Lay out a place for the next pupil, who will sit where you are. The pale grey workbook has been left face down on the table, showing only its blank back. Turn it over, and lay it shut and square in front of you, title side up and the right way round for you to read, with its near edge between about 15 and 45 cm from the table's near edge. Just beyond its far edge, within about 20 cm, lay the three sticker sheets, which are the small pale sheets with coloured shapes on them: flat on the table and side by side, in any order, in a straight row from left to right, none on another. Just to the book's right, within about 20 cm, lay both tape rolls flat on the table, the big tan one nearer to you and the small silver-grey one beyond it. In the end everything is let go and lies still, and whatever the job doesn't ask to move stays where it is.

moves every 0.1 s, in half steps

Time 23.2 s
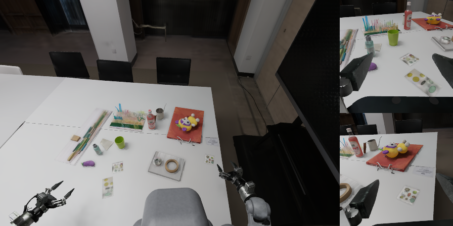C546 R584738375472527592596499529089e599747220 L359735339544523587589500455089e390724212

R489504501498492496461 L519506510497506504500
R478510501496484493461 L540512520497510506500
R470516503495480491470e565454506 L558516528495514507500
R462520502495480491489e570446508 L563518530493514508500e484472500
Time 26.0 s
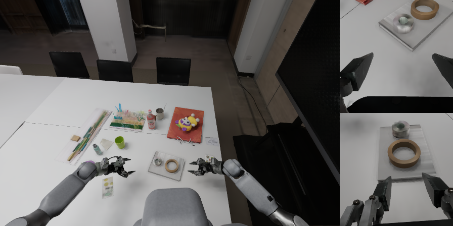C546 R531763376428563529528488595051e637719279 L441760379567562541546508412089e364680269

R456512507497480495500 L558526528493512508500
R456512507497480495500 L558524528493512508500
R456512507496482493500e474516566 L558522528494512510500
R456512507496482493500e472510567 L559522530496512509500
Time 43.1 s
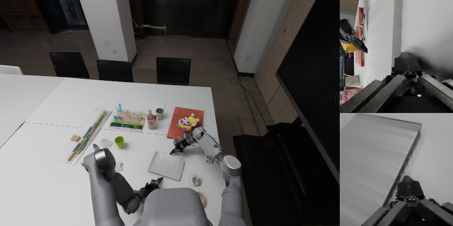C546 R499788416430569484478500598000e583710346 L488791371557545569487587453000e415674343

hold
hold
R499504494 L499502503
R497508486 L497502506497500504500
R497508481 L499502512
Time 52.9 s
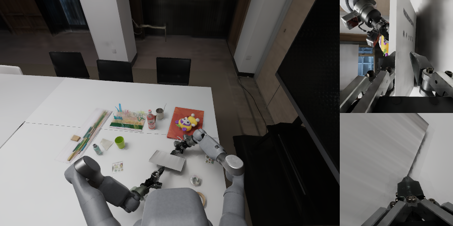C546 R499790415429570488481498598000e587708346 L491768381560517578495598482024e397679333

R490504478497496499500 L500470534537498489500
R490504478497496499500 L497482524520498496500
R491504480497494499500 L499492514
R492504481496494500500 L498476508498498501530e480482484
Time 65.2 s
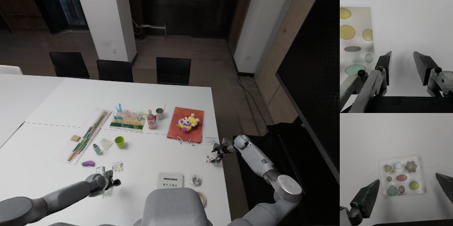C546 R578784407452587513527500596088e631693312 L413780355509594534596483522035e375643274

L458508506499496514500
L459508508500496513500e498504510
L472506506500496509500e497506504
L480508506500498509500
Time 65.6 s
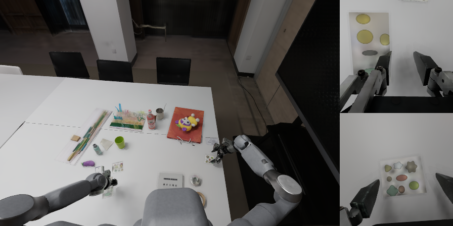C546 R578784407452587513527500596088e631693312 L406781355500594533597491524035e375643276

L482510505500498509500
L484510504499498507500
L485508506501498506500
L485508506501498506500
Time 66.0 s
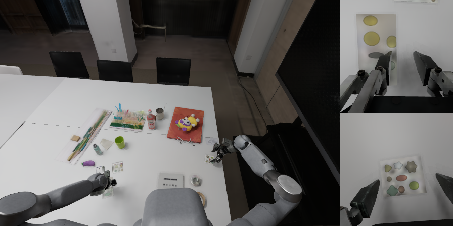C546 R578784407452587513527500596088e631693312 L404783356495594533596496526035e375644279

L486508503501498506500
L486508503499498507500
L490506503
L496502505
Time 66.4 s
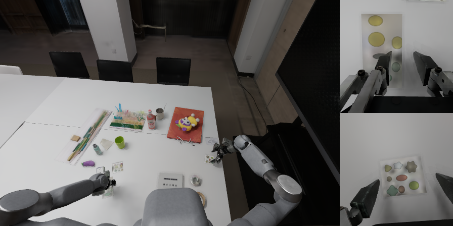C546 R578784407452587513527500596088e631693312 L402785356492594533596499527035e375645281

L496498505
L497498504
L497498504
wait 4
R494514497 L503510501
R490524494 L503518501
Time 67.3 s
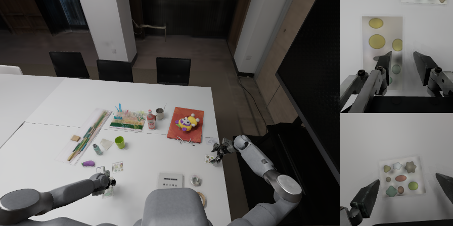C546 R578785408452587514528500596088e631693312 L401785356491594533596499527035e375645281

R488528490 L504522498500498500500
R490522490500498500500 L501516497
R493518495 L501514497
R495518496 L500514500
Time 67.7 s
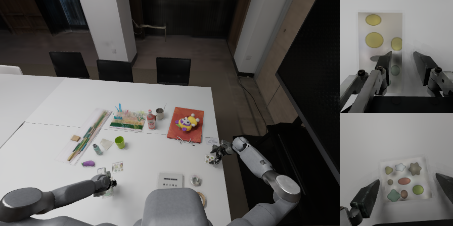C546 R576788407451586514527499596088e631694312 L402788356491594533596499528035e375648283

R498520496 L500516500
R500522496 L500516500
R501516497 L499510498
R501508497499500498492 L499504498500498500483
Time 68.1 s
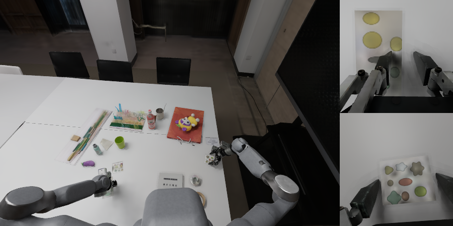C546 R576791406452586514526500596087e630695312 L402790357491594533596499528033e374649285

R500504500499500498492 L499504498500498500483
R501504497500500500460 L501506497500500500470
R501506497500500500460 L500506496499500498478
R503508496499500498460 L500506496497500499488
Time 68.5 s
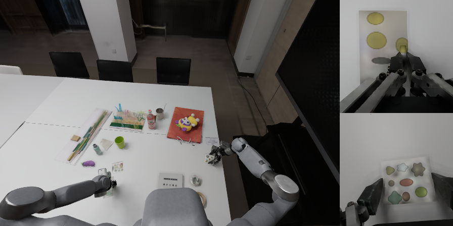C546 R575790407451586514526499596077e630695313 L402791357491594534596499528009e374650285

R503506496499500498460 L500506496498500501493
R503506496499500498460 L501506497500500500493
R503506496 L501504497500500500493
R503506496 L500504496
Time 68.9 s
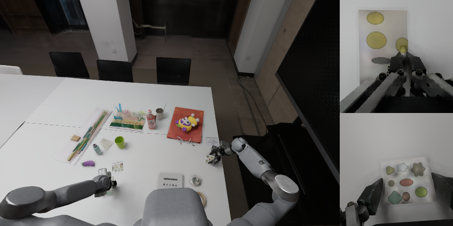C546 R575790407451586514526499596077e630695313 L402791357491594534596499528009e374650285

R503506496 L500504496
R503506496 L500504496
R503506496 L500504496
R503506496 L500504496
R503506496 L500504496
R500490496 L504482500
R495472496 L508460502
R486466496 L516440512
